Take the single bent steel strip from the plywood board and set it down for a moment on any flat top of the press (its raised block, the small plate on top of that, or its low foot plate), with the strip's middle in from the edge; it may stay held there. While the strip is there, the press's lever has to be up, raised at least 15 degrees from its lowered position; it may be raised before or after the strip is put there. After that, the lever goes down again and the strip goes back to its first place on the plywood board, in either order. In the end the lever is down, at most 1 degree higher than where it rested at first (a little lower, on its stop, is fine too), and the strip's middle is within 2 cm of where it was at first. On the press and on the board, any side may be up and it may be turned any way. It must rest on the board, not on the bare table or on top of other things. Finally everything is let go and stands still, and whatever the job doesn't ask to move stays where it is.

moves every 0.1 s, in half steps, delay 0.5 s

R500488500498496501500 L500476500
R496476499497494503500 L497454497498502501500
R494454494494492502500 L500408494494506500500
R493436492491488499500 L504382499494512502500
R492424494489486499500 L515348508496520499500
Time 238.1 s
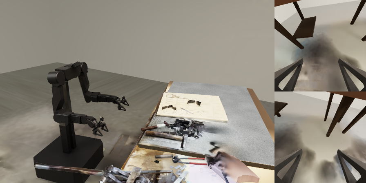C520 R429743642577552463464487408099e316721675 L471744779583553484471517406100e360721818

R490420495487484500500 L518332515496528501500
R490408495487480498500 L516334531501532504500
R487404492485480500500 L515346546504534507500
R486398488484480501500 L514358563507530508500
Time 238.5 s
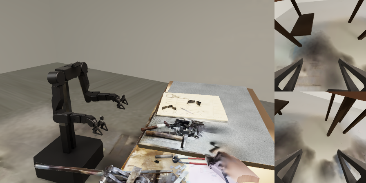C520 R428736642578554467471484406099e314719671 L468732777575561476464509407100e364719822

R488392489485478499500 L515370579509526508500
R489392485484478497500 L509388594507516508500e551394614
R483396480482480497500 L510406610507502510500e526388620
R481402479483480499500 L496436625511488509500
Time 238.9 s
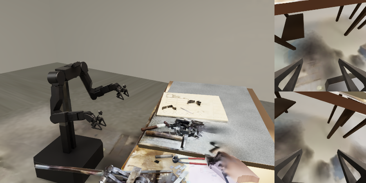C520 R425723642580555475485478404099e312715662 L468704782559568457440501420100e377709834

R482402483482480497500 L493442620504478501500
R483406480482480497500 L477452617500474500500e441440584
R482412483483480499500 L465468627504472501500e420428597
R479418481483482499500 L454474637513470500500
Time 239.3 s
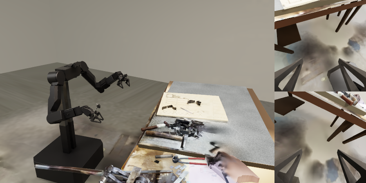C520 R423709641582555484501471404099e310709651 L468683797549573452431499428100e386695849

R480420483483480499500 L451476623504468499500
R479426486484480501500 L445492604502464499500e409482538
R479428481484480501500 L444494600502458499500e410480535
R480434483484480501500 L440498589509460501500
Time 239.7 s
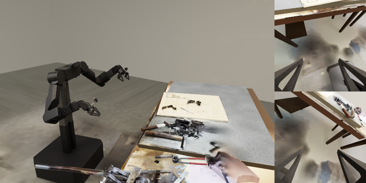C520 R419694640583556493517464408099e308700640 L465673821555574462445498416100e378683865

R479442481484482501500 L445492579503460497500
R477444482488488502500 L445498564501462496500e435502506
R475444481492494501500 L440512563500458500500e430494510
R471444482494498500500 L435510561506460504500
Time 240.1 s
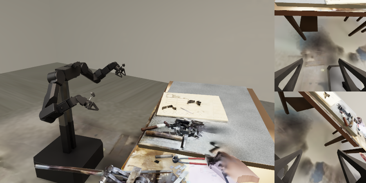C520 R415680640582557505535456417099e307687629 L454670848564575483475498403100e360678875

R467444483 L441496557504462499500
R465446482495504497500 L437502554501460497500e439488505
R463452489494502496500 L432510556501458502500e431468514
R463468495493500498500 L427506553505460503500
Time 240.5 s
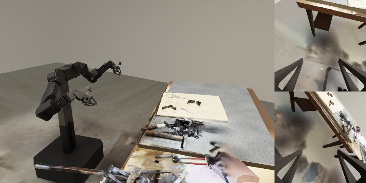C520 R411671639581558510543452424099e304678623 L444670863566575501503499400100e349677877

R463484495 L428500550504462501500
R468488498 L421504548501460502500e430450510
R472492497 L416504552503460503500e426436513
R482496502 L411502550506462504500
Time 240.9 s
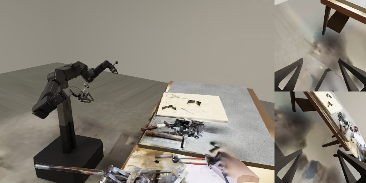C520 R405661635582557509542452423099e300671620 L432669876563575521534498406100e338675878

R490496501 L405502550505460503500
R494496502 L403504544503462501500
R494496502 L403502539503466503500e425444490
R494496502 L413500530503474503500e432452486
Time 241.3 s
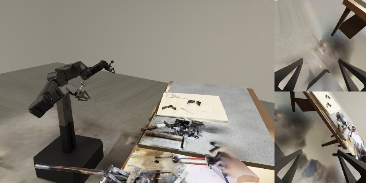C520 R400659634581557508542451423099e295669620 L417669887553575539561497421100e326667880

R494496502 L423502523502480506500
R496498501 L440500515503484501500
L451498511504488501500
L472500505503494501500e475472493
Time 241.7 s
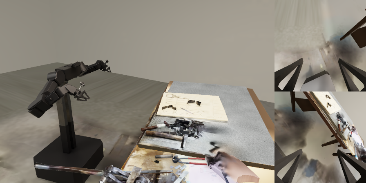C520 R399659634581558508542451423099e294669620 L399669897540574553581497442100e313658879

L485500500e485470500
L495498497504502505500
L499496498
hold
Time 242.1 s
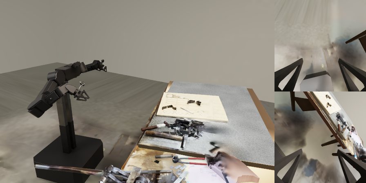C520 R399659635581558507542450424099e293668620 L387669901533575558588498452100e304653877

hold
hold
hold
hold
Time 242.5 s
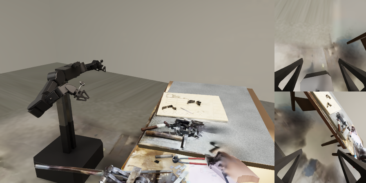C520 R399659635581558507542450424099e293668620 L385669901531575558589499454100e302650876

B505499497
B509498494
B514497491
B518495490
B519494489
B520494489
B520494489
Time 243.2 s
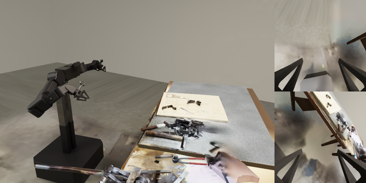C520 R399659634581558507542450424099e293668620 L386669901532575558588499453100e303650876

B520494489
B520494489
B520494489
B519494489
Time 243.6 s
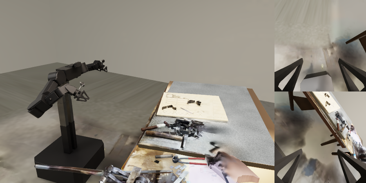C520 R400659630581558505540450423099e294668618 L393669897533575558587499451100e308650874

B519494489
B519494489
B519494489
B520494489
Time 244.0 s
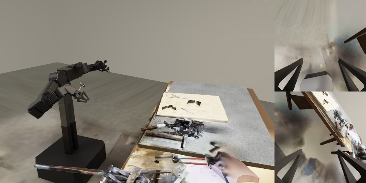C520 R401659625582558504539450422099e295668616 L400669892534575557586499449100e315650871

B520494489
B520494489
B520495489
B520495489
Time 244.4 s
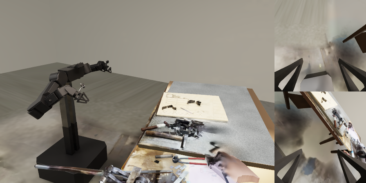C520 R402659620582558502537450422099e296668613 L407669887536575556585499447100e322650868

B520495489
B519494489
B519494488
B519494489
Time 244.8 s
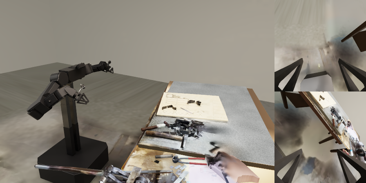C520 R403659615582558500535450421099e297668610 L415669881537575555584499445100e330650865

B520494489
B520494489
B520494489
B520494489
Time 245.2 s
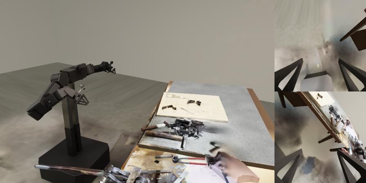C520 R404659611582558498533450420099e298668608 L421669877538575555582499443100e335650862

B520494489
B520494489
B520494488
B520494488
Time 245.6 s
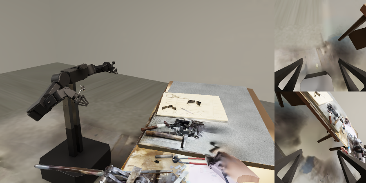C520 R405659606582558496531450419099e299668606 L428669871539575554581499441100e342650859

B519494489
B519494489
B519494489
B520495489
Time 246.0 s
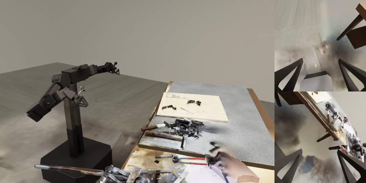C520 R406659601581558494529450418099e299668603 L435669866541575553580499440100e348650855

B520495489
B520495489
B520494489
B520494489
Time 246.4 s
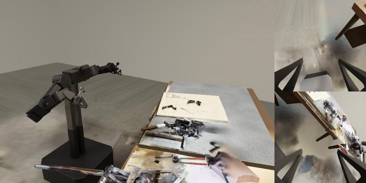C520 R406659596581558492528450418099e300668601 L442669860542575552578499438100e355650851

B520494489
B520494489
B520494489
B520494489
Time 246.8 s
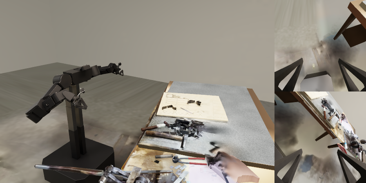C520 R407659591581558490526450417099e300668598 L448669854543575551577499436100e361650847

B520494489
B520494489
B520494489
B520495488
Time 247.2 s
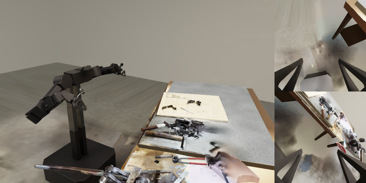C520 R407659586581558489524450417099e301668596 L455669848544575550575499434100e367650843

B520495488
B520495489
B520494489
B519494489
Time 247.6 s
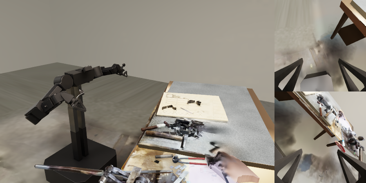C520 R407659581581558487522450416099e301668593 L461669842545575549574499433100e374650839

B519494489
B520494489
B520494489
B520494489
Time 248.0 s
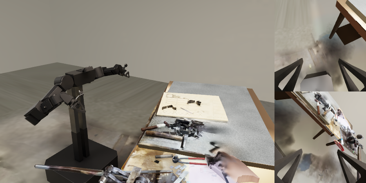C520 R407659576580558485520450416099e302668591 L467669836546575548572499431100e380650835

B520494489
B520495489
B520495489
B520495489
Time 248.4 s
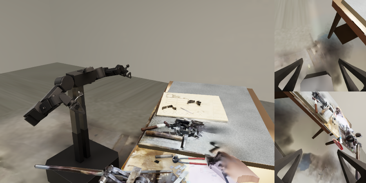C520 R407659571580558483518450415099e302668588 L473669829547575547571499429100e386650830

B520494489
B520494489
B520494489
B520494489
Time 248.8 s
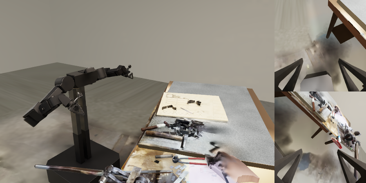C520 R407659566579558481516450415099e302668585 L479669822549575546569499428100e391650826

B520495489
B520495489
B520495489
B520494489
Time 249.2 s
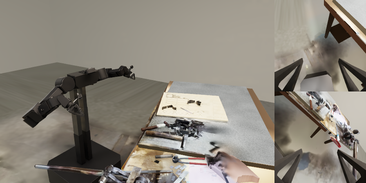C520 R407659561579558479514450414099e303668583 L484669816550575544567499426100e397650821

B520494489
B520494489
B520494489
B520494489
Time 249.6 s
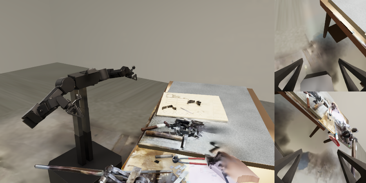C520 R406659556578558478512450414099e303668580 L490669809551575543566499425100e403650816

B520494489
B520495489
B520495489
B520495488
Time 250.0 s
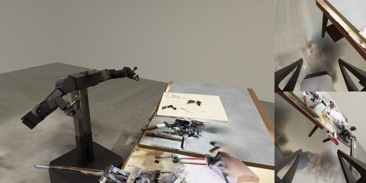C520 R406659551578558476510450414099e303668577 L495669802552575542564499423100e408650811

B520495489
B520494489
B520494489
B520494489
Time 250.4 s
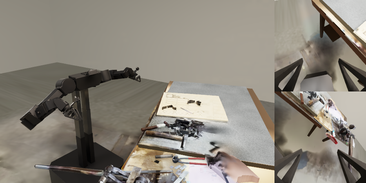C520 R405659546577558474508450414099e303668575 L500669795552575541562499422100e414650806

B520494488
B520495489
B520495489
B520495489
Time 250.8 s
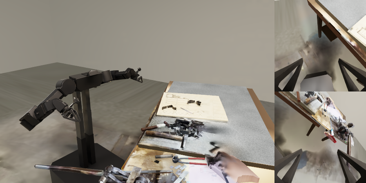C520 R405659541577558472506450414099e303668572 L505669788553575540560499420100e419650801

B520495489
B520494488
B520494489
B520494489
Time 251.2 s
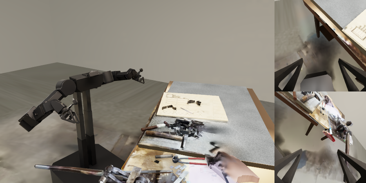C520 R404659536576558470504450413099e303668570 L510669780554575538558499419100e424650796

B520494489
B520495489
B520495488
B520495489
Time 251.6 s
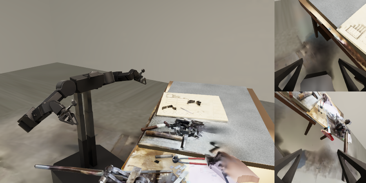C520 R403659531575558469502450413099e303668567 L515669773555575537556499417100e429650790

B520495489
B520494489
B520494489
B520494489
